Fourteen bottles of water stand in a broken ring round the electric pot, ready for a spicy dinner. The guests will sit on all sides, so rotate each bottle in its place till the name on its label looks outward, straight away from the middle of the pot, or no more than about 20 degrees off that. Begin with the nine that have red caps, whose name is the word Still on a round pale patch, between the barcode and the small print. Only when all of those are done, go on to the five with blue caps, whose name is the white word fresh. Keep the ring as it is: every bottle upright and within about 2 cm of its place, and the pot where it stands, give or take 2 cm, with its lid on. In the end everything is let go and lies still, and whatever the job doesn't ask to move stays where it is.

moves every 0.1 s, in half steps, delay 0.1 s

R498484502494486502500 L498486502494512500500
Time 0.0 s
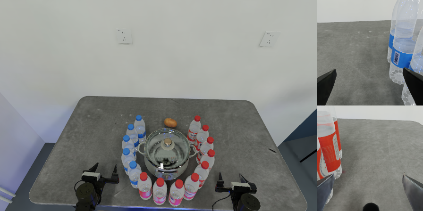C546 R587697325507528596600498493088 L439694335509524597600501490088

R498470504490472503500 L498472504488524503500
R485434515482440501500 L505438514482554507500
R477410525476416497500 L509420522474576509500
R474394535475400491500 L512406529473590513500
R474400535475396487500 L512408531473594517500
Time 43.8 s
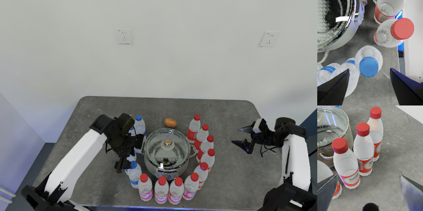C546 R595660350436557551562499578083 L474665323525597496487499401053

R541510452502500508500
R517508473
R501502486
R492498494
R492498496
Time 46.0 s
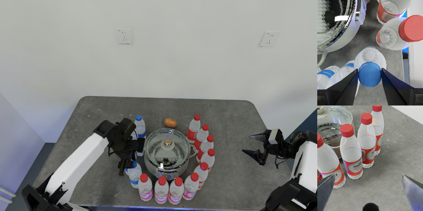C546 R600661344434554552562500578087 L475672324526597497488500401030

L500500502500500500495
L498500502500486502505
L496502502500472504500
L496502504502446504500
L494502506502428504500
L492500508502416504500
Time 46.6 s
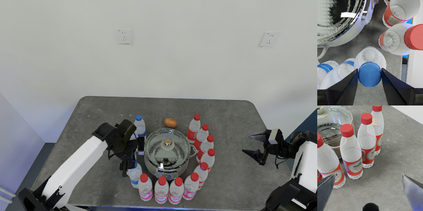C546 R600661344434554552562500578087 L476672324526597504514501401030

L495500510502410502500
L493500510502408500500
L495500510502408500500
L493500510502410500500
L491500511502410500500
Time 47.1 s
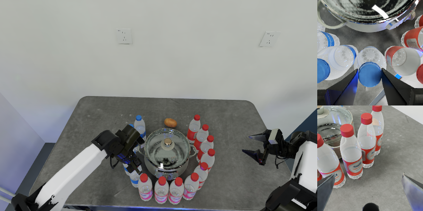C546 R600661344434554552562500578087 L476672325517597519573501431030

L484500507502410502500
L482502501500412504500
L484502499500432504500
L488500501500450502500
L490500501500472504514
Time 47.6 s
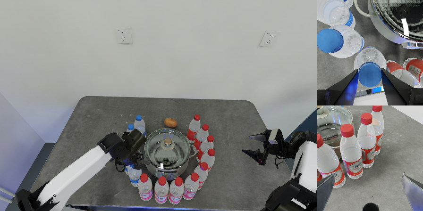C546 R600661344434554552562500578087 L474672325504596526598502480030

L492500500500486504514
L494500500500496504510
L494496504
L494496504
L496496504
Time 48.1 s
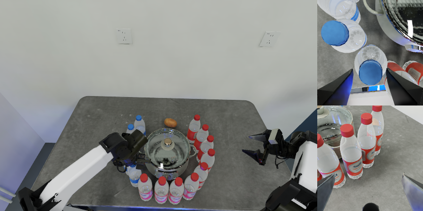C546 R600661344434554552562500578087 L473672325501597525599502486043

L496498504
L500478500500514502500
L504456496498530500500
L504458498496548496500
L504472498492560494500
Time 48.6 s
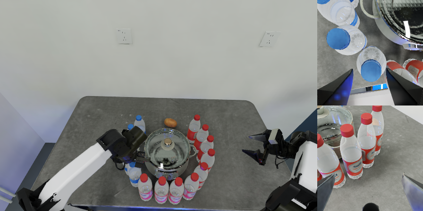C546 R600661344434554552562500578087 L474666325505597525596502472043

L480486537494564494511
L456492576500566494511
L454502575504550498506
L469508552504536500500
L487504525502520500500
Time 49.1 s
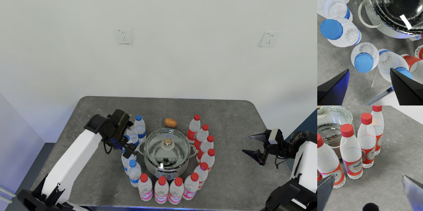C546 R600661344434554552562500578087 L464665338514597519579500439054

L501500510502510498500
L508498502502506496500
L508498502
L508498500
L508498500
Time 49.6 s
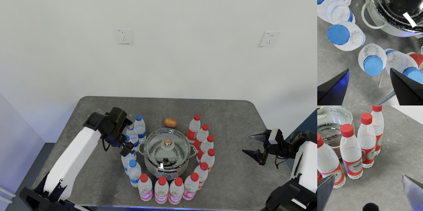C546 R600661344434554552562500578087 L464665339515597519577501436054

L506498500
hold
hold
hold
hold
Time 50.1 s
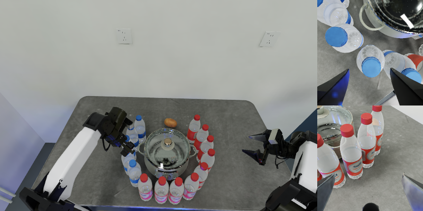C546 R600661344434554552562500578087 L464665339516597519577500436054

L502518504502496500495
L507536510504492500495
L505538510502492500492
L501530510502496500494
L498514506502498500477
L498504504502498502480
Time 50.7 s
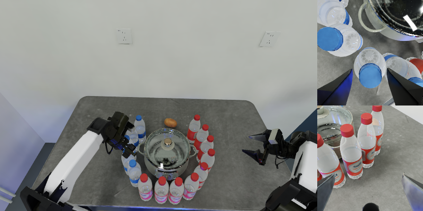C546 R600661344434554552562500578087 L465672340516597520578500437036

L498500502502498502489
L496502500500498502495
L496502502500498502495
L496500502500498502495
L492502502500486504505
L488502503500476504500
L486502505502456504500
